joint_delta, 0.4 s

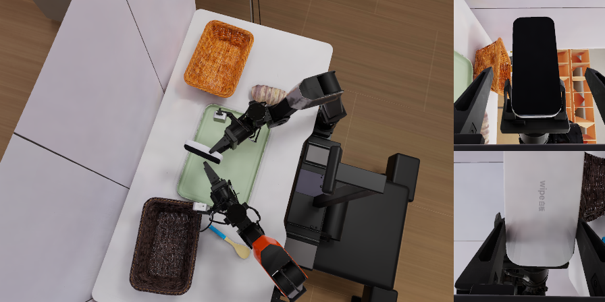R joints 34 110 -48 -64 21 89, 379 -3 197, 57 82 -1, -1 -1 -100, 60. L joints -35 105 -39 -69 -7 -89, 383 47 200, 75 -67 0, 0 0 100, 88. Camera 282 225 1260, 5 -23 -97, -96 -29 2

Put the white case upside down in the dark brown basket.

R501499500497499501485 L498512483504501500500
